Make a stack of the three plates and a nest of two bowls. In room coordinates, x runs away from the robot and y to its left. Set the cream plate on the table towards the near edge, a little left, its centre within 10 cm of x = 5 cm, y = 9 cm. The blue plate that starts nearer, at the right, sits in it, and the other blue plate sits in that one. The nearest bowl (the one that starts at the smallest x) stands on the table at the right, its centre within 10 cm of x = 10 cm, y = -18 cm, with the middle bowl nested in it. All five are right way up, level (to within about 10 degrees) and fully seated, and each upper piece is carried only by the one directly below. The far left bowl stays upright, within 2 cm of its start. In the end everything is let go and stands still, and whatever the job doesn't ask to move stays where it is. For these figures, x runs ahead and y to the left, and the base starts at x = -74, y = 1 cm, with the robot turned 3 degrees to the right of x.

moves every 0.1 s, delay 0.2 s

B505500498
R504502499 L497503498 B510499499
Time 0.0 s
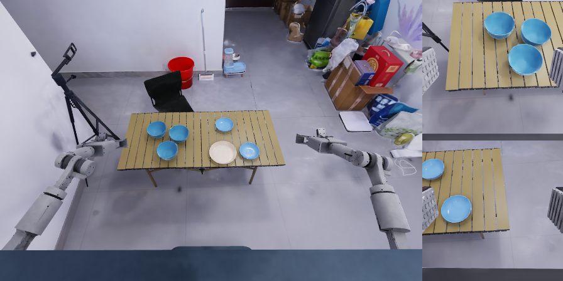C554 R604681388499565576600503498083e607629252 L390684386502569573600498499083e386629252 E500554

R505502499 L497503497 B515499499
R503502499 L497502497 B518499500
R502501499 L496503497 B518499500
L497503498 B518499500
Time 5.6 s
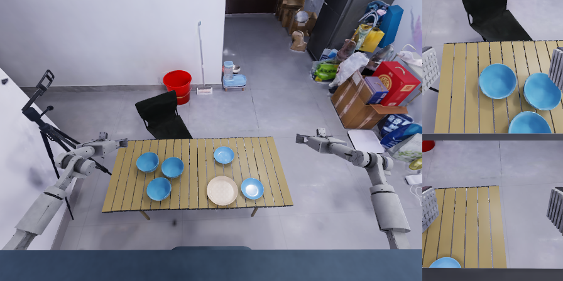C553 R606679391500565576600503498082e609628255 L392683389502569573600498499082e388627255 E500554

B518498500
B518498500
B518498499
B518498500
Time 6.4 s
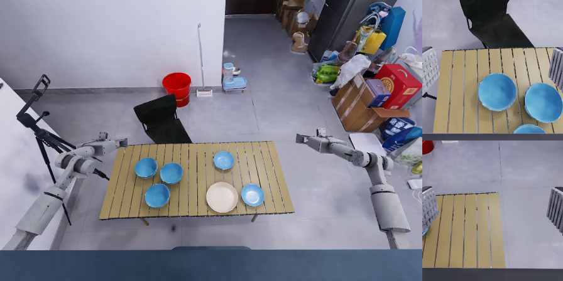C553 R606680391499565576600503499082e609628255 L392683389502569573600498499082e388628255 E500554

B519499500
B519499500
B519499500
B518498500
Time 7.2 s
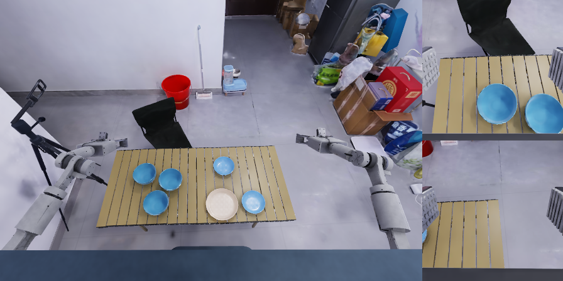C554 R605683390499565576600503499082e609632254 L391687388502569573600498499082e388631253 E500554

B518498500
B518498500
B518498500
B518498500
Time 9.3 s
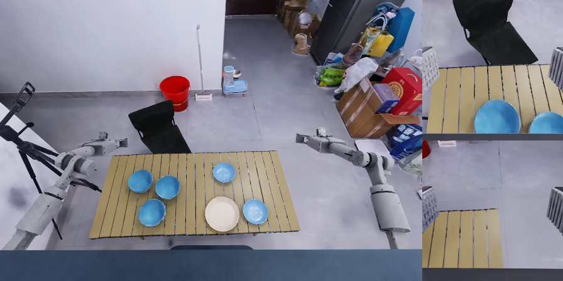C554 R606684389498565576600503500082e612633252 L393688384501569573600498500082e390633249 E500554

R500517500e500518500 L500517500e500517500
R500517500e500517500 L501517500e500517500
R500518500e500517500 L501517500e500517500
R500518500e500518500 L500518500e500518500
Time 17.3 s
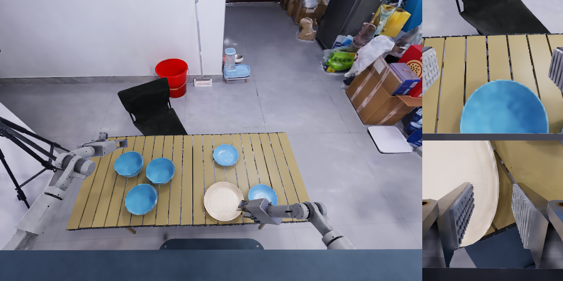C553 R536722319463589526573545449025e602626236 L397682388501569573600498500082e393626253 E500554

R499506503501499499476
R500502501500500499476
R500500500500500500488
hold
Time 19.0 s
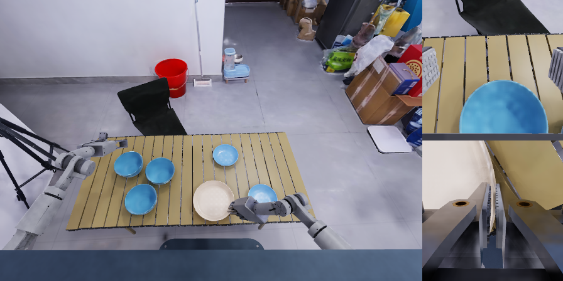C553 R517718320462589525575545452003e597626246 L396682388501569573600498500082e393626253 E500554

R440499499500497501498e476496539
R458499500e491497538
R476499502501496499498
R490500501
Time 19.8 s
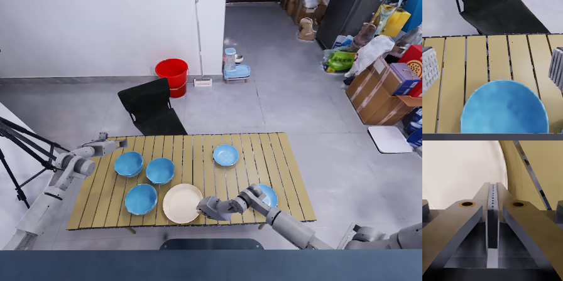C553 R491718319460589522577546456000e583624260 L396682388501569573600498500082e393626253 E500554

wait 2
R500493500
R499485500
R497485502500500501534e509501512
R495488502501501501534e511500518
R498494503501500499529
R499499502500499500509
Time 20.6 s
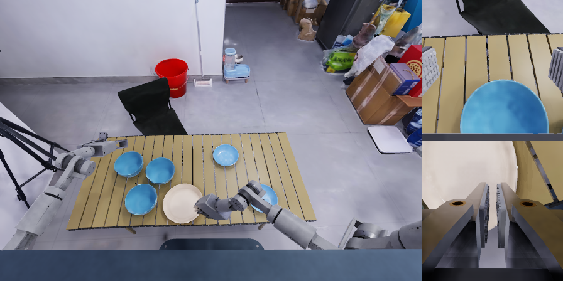C553 R489712318460589522577546455016e584624262 L396682388501569573600498500082e393626253 E500554

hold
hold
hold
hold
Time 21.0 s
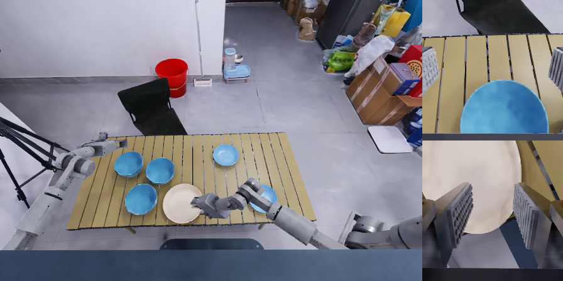C553 R489711319459589522577546456034e586624265 L396682388501569573600498500082e393626253 E500554

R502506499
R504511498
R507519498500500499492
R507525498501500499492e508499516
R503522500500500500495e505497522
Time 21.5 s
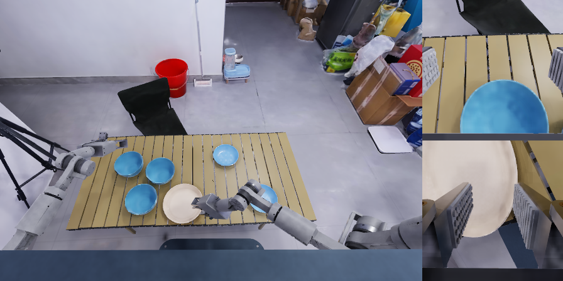C553 R490714319460589523577546456033e586624265 L396682388501569573600498500082e393626253 E500554

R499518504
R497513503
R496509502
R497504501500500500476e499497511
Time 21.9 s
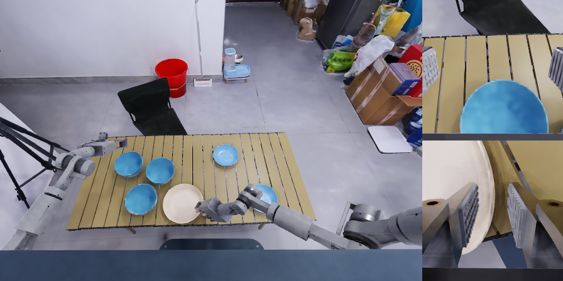C553 R491724319460589522577546456024e586623271 L396682388501569573600498500082e393626253 E500554

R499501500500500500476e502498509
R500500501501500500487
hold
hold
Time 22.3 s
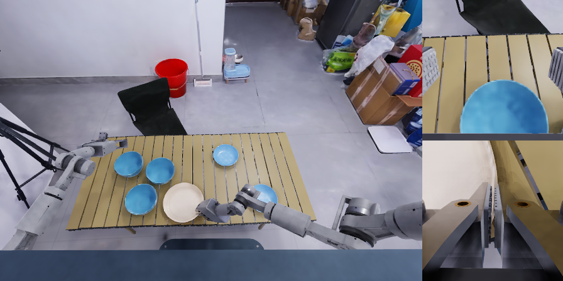C553 R490725319460589523577546456002e585622273 L396682388501569573600498500082e393626253 E500554

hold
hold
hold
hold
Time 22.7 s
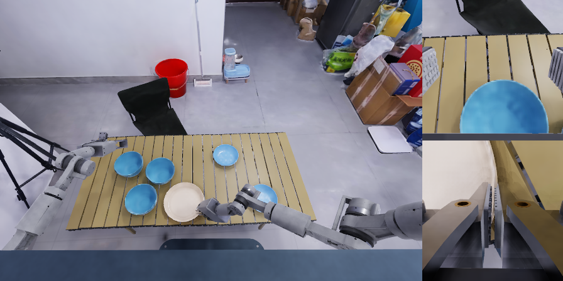C553 R490725319460589523577546456002e586623273 L396682388501569573600498500082e393626253 E500554

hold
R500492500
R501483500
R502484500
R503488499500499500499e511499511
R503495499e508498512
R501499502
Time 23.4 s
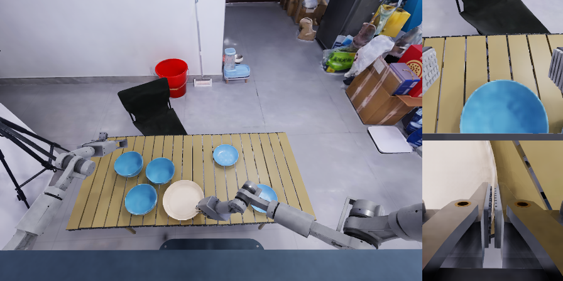C553 R490719319460589523577546456002e588623273 L396682388501569573600498500082e393626253 E500554

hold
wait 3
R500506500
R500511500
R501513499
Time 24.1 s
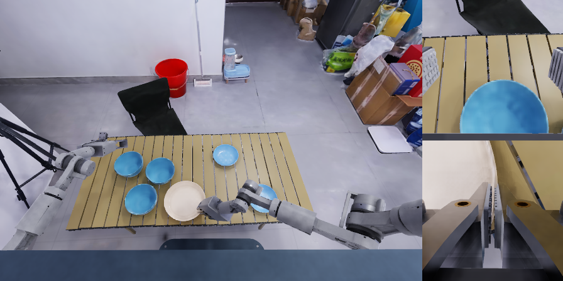C553 R491720319460589523577546456002e590622276 L396682388501569573600498500082e393626253 E500554

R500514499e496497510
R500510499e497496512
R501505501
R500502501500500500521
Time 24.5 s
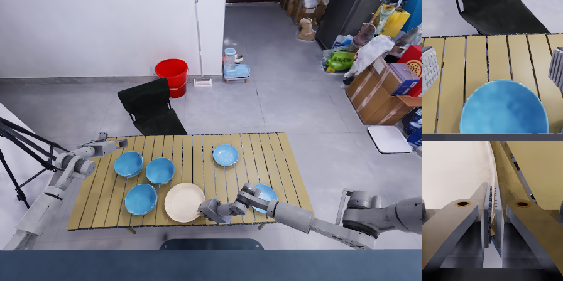C553 R491725318460589522577545456002e588622277 L396682388501569573600498500082e393626253 E500554

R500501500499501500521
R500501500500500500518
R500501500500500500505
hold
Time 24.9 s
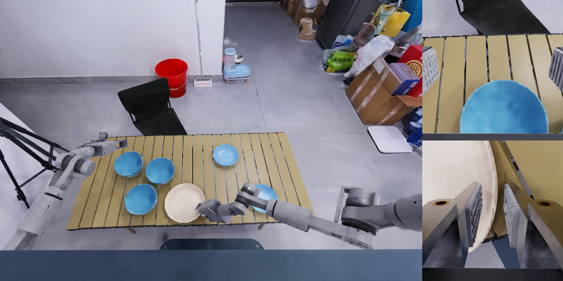C553 R491725319460589522577546456022e588621278 L396682388501569573600498500082e393626253 E500554

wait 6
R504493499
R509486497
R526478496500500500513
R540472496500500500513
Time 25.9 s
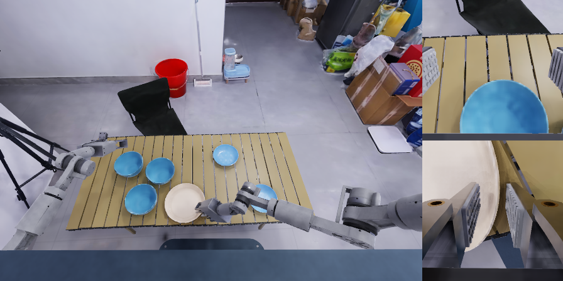C553 R492721319459589523577546456022e594622278 L396682388501569573600498500082e393626253 E500554

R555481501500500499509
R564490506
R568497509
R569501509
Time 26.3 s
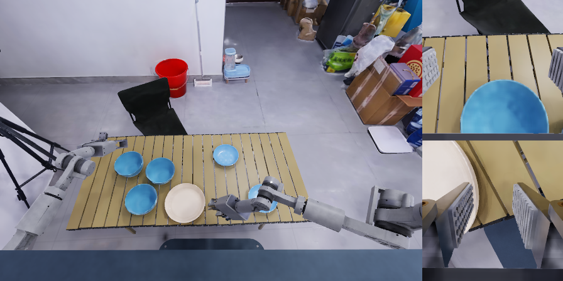C553 R514713319460589522577545455033e614621278 L396682388501569573600498500082e393626253 E500554

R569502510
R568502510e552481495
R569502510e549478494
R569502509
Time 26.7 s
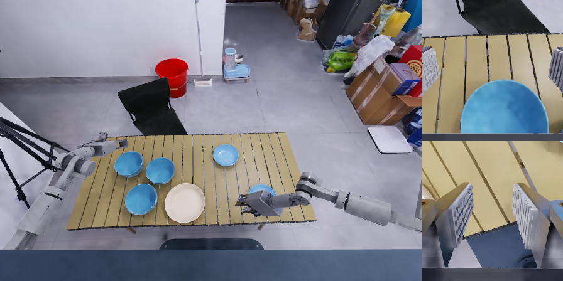C553 R542712323460589522577545456033e639613279 L396682388501569573600498500082e393626253 E500554

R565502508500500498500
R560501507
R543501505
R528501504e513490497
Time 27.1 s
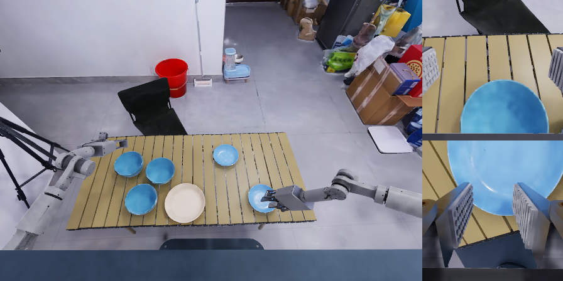C553 R568712327460589522577545456033e656603279 L396682388501569573600498500082e393626253 E500554

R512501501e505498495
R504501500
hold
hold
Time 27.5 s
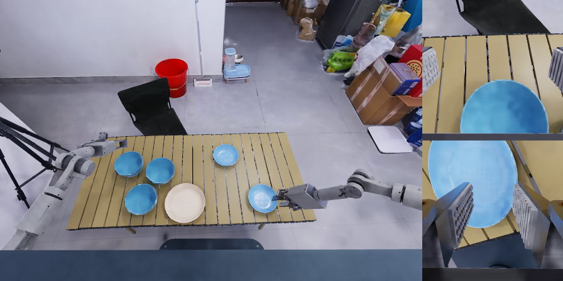C553 R575713327461590522578544456033e661599279 L396682388501569573600498500082e393626253 E500554

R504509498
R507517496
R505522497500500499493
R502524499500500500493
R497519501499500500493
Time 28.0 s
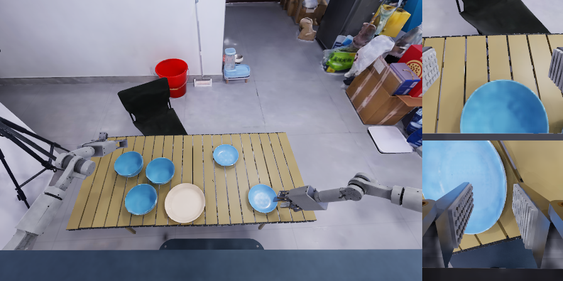C553 R577719327462590522578544456032e660600279 L396682388501569573600498500082e393626253 E500554

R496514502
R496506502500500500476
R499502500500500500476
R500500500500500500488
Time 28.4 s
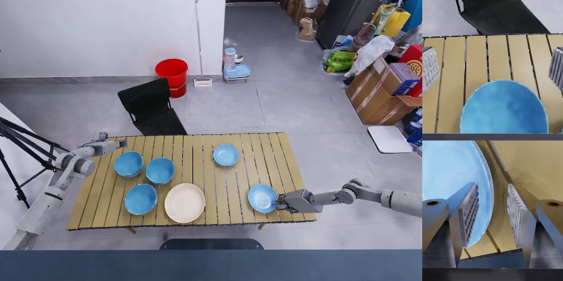C553 R576725327462590522578544455012e656603280 L396682388501569573600498500082e393626253 E500554

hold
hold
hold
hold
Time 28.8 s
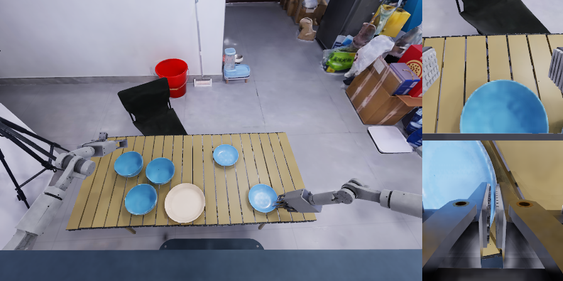C553 R576724328462590522578544455003e656603280 L396682388501569573600498500082e393626253 E500554

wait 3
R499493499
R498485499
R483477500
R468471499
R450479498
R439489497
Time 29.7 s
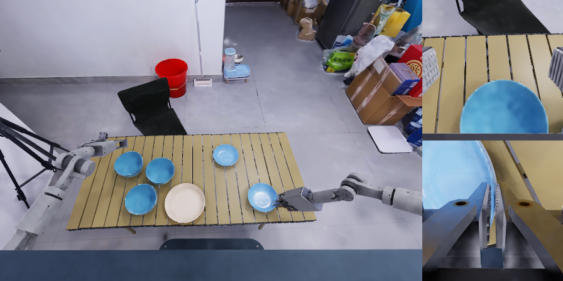C553 R569715327463590521578543455003e654605279 L396682388501569573600498500082e393626253 E500554

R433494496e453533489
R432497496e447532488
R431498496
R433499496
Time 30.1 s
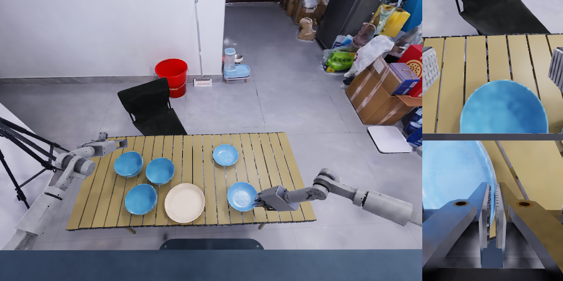C553 R543712326462590522579543456003e637615276 L396682388501569573600498500082e393626253 E500554

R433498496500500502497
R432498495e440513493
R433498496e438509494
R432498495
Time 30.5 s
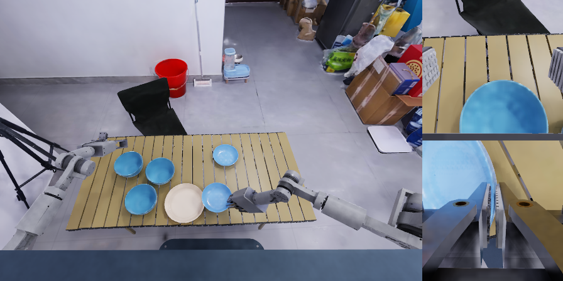C553 R516713323462590522578544456003e613622275 L396682388501569573600498500082e393626253 E500554

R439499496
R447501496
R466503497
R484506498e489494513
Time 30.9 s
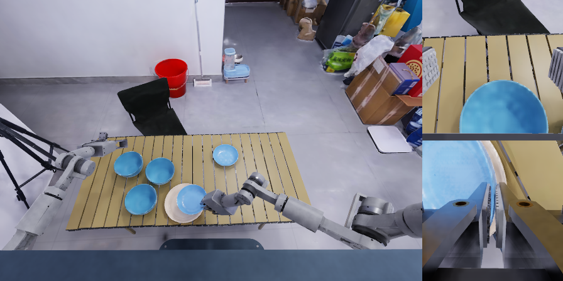C553 R493713322462590521578544456003e592623275 L396682388501569573600498500082e393626253 E500554

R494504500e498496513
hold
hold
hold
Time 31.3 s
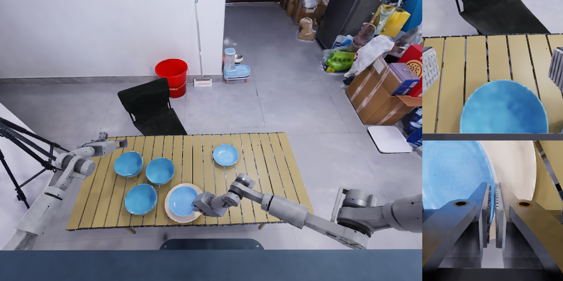C553 R486715321461590521578544455003e585621278 L396682388501569573600498500082e393626253 E500554

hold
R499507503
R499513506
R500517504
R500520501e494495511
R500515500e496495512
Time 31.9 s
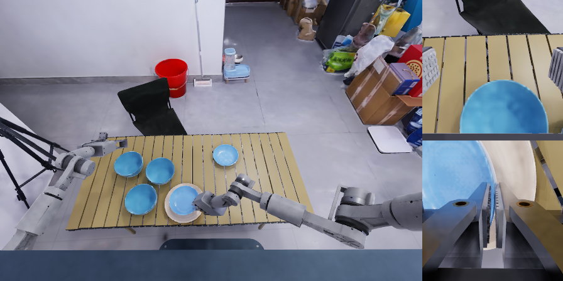C553 R486719323461590522578544456003e583620280 L396682388501569573600498500082e393626253 E500554

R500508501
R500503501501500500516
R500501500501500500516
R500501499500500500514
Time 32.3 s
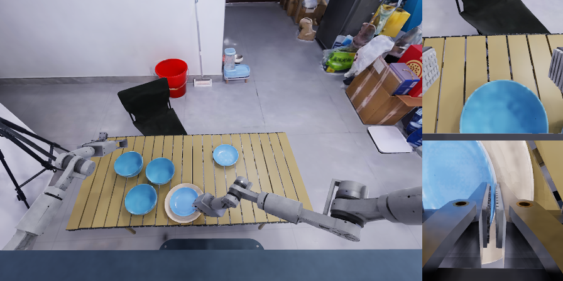C553 R486724323461590522578544456005e581619282 L396682388501569573600498500082e393626253 E500554

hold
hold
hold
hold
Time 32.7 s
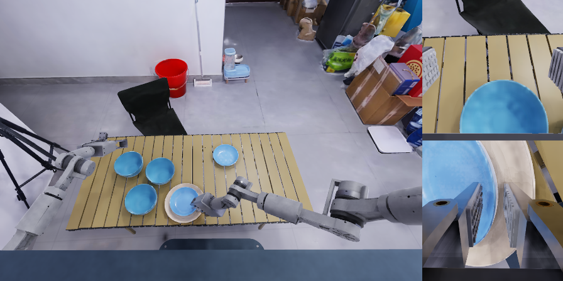C553 R486724324461589522578545456018e583619282 L396682388501569573600498500082e393626253 E500554

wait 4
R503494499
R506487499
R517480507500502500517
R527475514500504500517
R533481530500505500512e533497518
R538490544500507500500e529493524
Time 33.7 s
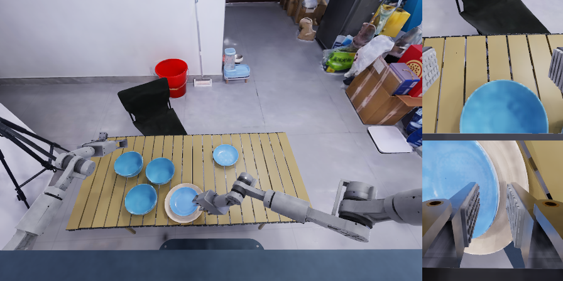C553 R492715326462589523577545454032e590620284 L396682388501569573600498500082e393626253 E500554

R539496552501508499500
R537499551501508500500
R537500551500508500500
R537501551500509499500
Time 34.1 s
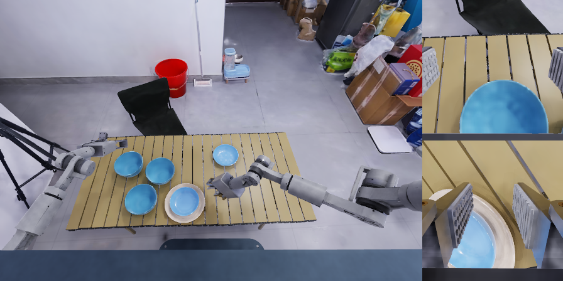C553 R507712345464589527570545445033e600617291 L396682388501569573600498500082e393626253 E500554

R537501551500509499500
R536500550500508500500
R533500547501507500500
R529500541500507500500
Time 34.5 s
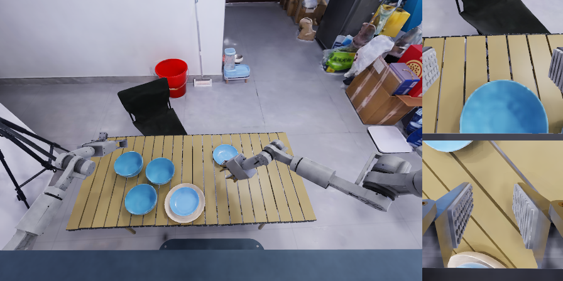C553 R523713367468590531563544436033e604613299 L396682388501569573600498500082e393626253 E500554

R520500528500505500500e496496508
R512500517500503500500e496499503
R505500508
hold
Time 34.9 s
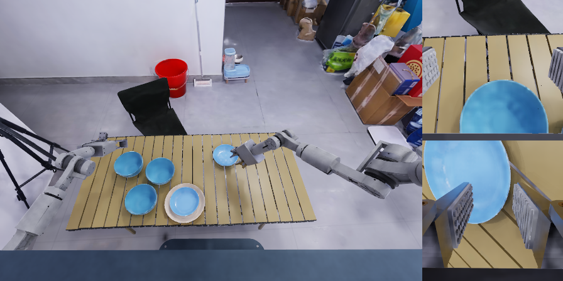C553 R532712381471589534558545432033e604610304 L396682388501569573600498500082e393626253 E500554

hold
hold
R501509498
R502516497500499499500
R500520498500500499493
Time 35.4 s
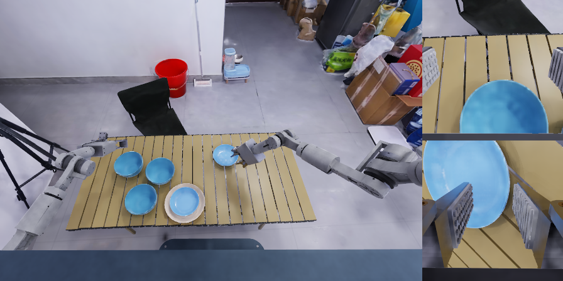C553 R533714381471590534558544432033e603610304 L396682388501569573600498500082e393626253 E500554

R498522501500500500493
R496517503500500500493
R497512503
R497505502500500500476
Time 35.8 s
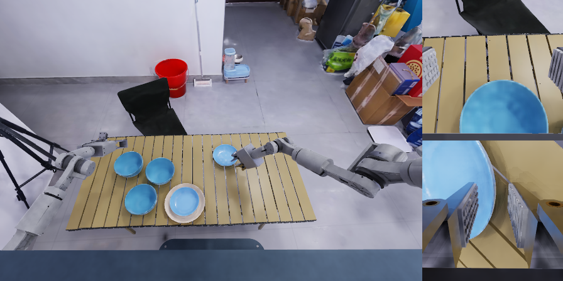C553 R533723381472590534559544432025e597610305 L396682388501569573600498500082e393626253 E500554

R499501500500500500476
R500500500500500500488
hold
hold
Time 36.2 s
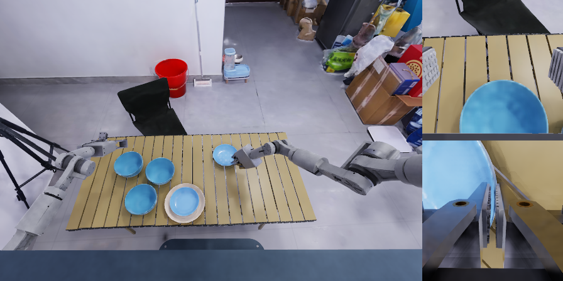C553 R532724382472590534559544432003e595609305 L396682388501569573600498500082e393626253 E500554

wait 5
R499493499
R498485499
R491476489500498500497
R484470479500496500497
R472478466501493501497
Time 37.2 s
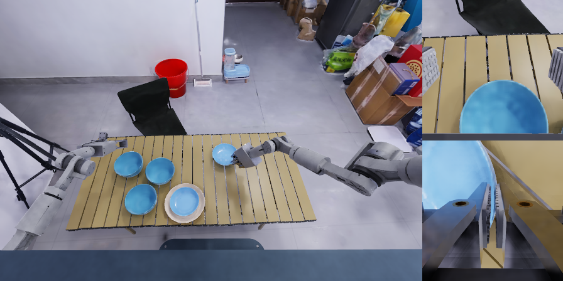C553 R531719381472590533559544432004e597610304 L396682388501569573600498500082e393626253 E500554

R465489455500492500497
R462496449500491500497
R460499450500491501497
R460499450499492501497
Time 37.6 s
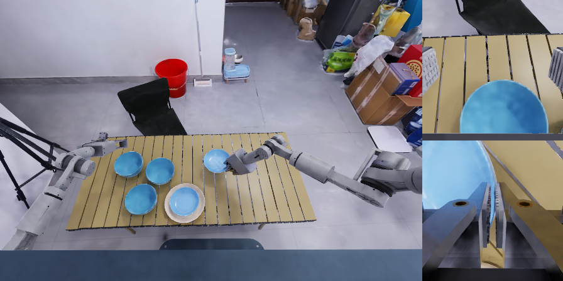C553 R517711362468590530567544440004e601614297 L396682388501569573600498500082e393626253 E500554

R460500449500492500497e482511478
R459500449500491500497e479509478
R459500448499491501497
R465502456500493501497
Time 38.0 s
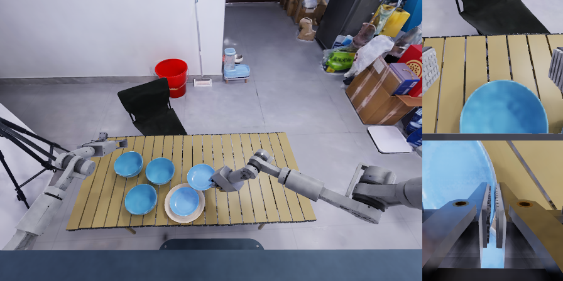C553 R500711340464590526574544449004e595618289 L396682388501569573600498500082e393626253 E500554

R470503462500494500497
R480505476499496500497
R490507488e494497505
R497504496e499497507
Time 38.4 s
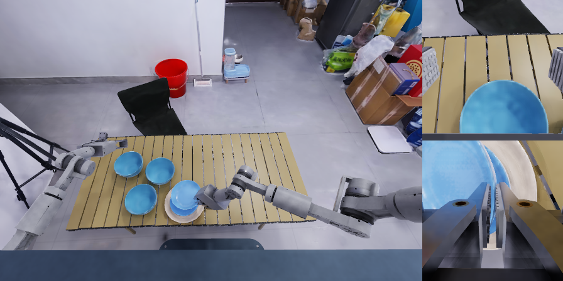C553 R486711324461590521578545455004e588619284 L396682388501569573600498500082e393626253 E500554

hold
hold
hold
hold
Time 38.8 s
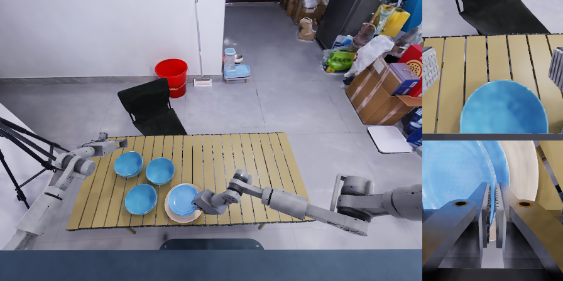C553 R487713322462590521578544455004e587619284 L396682388501569573600498500082e393626253 E500554

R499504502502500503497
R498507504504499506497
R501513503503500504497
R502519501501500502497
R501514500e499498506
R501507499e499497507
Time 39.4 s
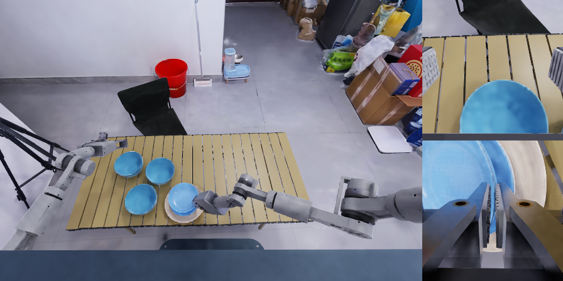C553 R486718324455586525575551458004e589620284 L396682388501569573600498500082e393626253 E500554

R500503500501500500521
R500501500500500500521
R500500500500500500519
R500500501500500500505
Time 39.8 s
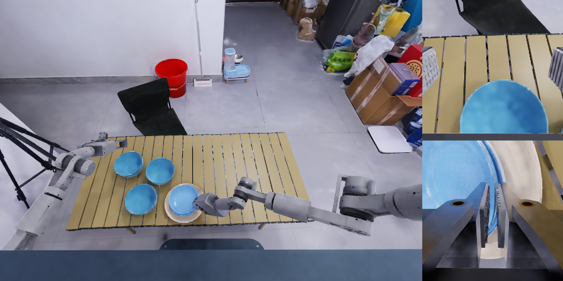C553 R486719324455586525574552458020e588619285 L396682388501569573600498500082e393626253 E500554

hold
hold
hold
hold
